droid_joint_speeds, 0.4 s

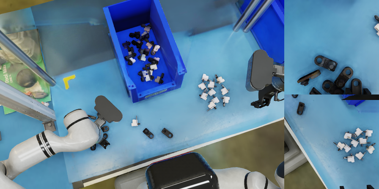R joints 20 40 -86 -113 -76 -104 159, 216 -348 192, 0 0 -100, 86 -51 0, 47. L joints -56 -75 141 109 106 81 -196, 255 171 23, 0 0 -100, -87 -49 0, 28. Camera 134 53 908, 26 -8 -96, -30 -95 0

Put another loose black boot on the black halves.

[0.00, 0.00, 0.00, 0.00, 0.00, 0.00, 0.00, 0.27, -0.11, 0.12, -0.14, 0.09, -0.20, 0.11, -0.02, 0.52]
